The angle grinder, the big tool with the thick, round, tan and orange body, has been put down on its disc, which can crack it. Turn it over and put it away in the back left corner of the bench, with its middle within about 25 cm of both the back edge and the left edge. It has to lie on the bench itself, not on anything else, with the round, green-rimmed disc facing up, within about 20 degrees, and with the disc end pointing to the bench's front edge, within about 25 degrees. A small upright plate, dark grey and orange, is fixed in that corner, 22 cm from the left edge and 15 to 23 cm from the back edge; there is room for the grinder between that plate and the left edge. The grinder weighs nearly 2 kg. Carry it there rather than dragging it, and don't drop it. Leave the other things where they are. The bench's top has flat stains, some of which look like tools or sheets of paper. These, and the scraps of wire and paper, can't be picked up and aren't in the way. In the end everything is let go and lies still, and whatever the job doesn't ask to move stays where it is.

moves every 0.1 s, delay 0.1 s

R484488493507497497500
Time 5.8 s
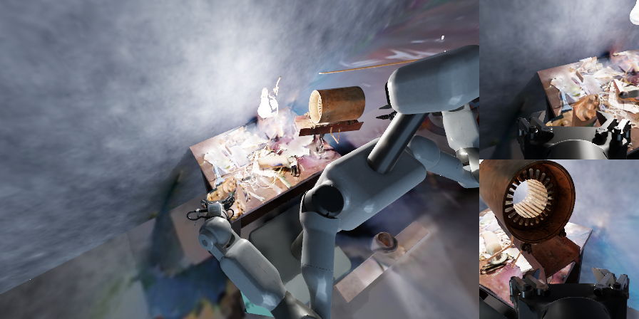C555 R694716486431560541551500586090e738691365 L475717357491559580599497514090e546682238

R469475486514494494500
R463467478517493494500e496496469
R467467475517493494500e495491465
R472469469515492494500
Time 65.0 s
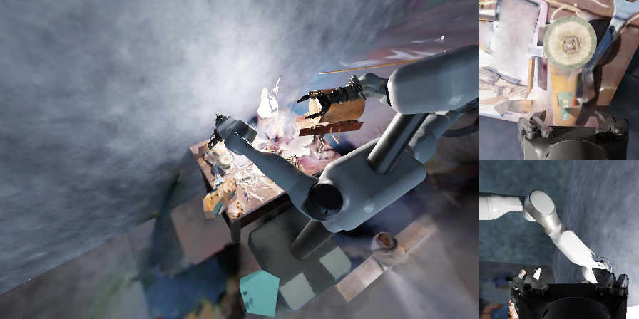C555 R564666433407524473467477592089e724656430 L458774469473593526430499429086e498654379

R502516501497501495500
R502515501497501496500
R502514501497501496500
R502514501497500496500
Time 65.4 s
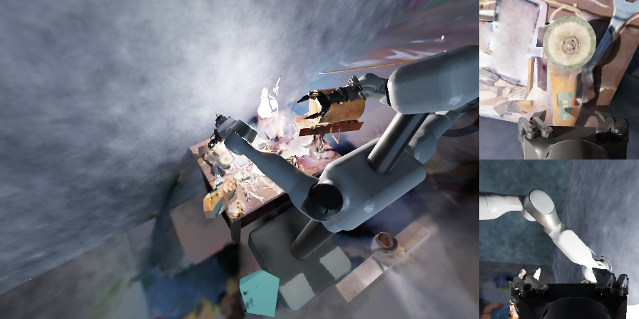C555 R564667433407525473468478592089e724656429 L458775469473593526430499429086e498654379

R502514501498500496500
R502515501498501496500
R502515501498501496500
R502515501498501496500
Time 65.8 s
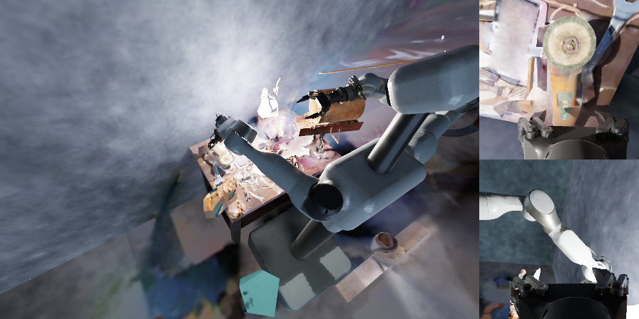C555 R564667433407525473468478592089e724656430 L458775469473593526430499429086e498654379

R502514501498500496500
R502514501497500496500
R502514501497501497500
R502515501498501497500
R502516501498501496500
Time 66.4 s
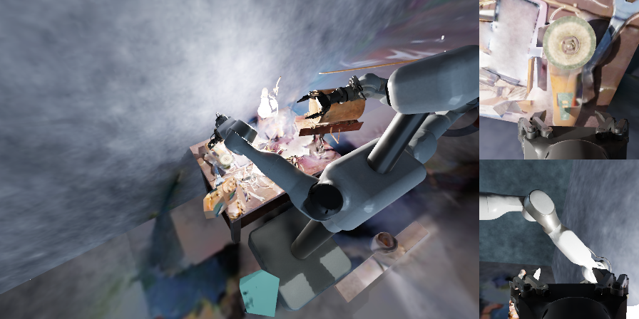C555 R564667433407524473468477592089e724656429 L458775469473593526430499429086e498654379

done
